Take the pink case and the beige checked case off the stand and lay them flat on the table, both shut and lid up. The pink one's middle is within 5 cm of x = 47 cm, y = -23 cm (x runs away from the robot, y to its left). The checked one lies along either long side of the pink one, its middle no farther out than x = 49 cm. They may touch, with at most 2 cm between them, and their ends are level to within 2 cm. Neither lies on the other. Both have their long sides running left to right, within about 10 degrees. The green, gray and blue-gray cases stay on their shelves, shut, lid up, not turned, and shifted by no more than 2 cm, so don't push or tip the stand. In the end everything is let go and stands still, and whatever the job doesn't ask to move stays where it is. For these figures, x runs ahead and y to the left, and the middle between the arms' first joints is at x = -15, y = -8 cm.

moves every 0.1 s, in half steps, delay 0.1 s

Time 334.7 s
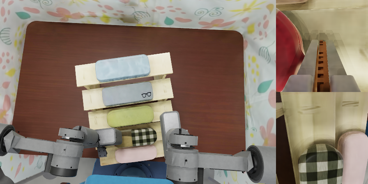C580 R518686246502600501510500400068 L467703242516598490402515489000

L526500502
L526500502
L526500502
L527500503
L527502503
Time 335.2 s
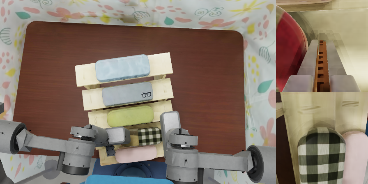C580 R518686246502600501510500400068 L475703243516598490402515489000

L526502502
L526500502
L524500503
L514500502
L513500501
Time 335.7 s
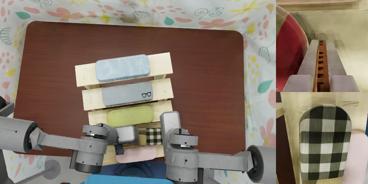C580 R518686246502600501510500400068 L480703243516598490402515489000

L518500502
L513500501
L496492498
L486484498
L486474498
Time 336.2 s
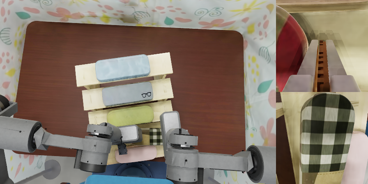C580 R518686246502600501510500400068 L482700243517598490402515489000

L487468499500500503500
L490470500
L493472497
L497484500
hold
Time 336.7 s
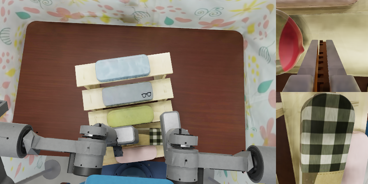C580 R518686246502600501510500400068 L479694243515598490402514489000

hold
hold
R496508498498504501500
R492514496498506504500
R491516494498506504500
R491516494498508504500
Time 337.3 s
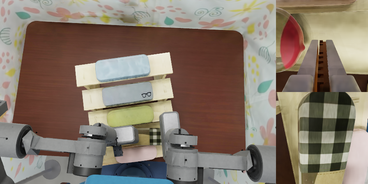C580 R517688246500600500506500400068 L479694243515598490402514489000

R491516494499508506500
R493512497498506504500
R497512500
R499516498500502500500
R500518500
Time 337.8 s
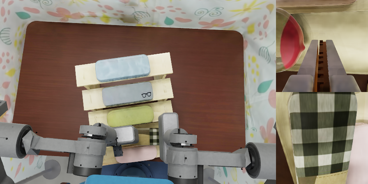C580 R515692245497600499501499400068 L479694243515598490402514489000

R500518500500502503500
R502512499
R502512499
R500518500
R500520500
